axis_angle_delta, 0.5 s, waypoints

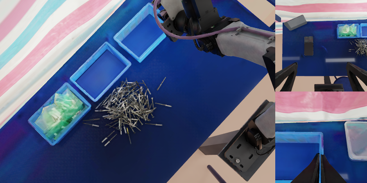R 411 -301 70, 71 1 -70, 0 -100 -1, 2. L 273 274 318, 48 0 -88, -2 -100 -1, 90. Camera 196 29 959, 13 -14 -98, -73 -68 0

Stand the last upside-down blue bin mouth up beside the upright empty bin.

right position: 1.1 -0.5 0.4; rotation: -0.32 -0.94 -0.14 3.3; gripper: 0.0
